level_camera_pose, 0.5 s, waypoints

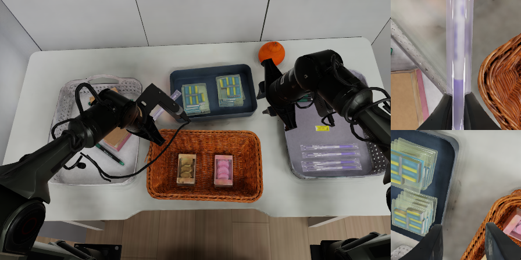R 136 656 352, -23 95 22, 29 28 -92, 31. L -172 718 328, 4 96 27, 74 15 -65, 8. Camera 864, -5 92 40, 100 6 0
R534664338477595522529528408031 L457679332504596527574515435008

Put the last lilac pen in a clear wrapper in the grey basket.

R533665339477595521529528408032 L477679332504596527552521417000
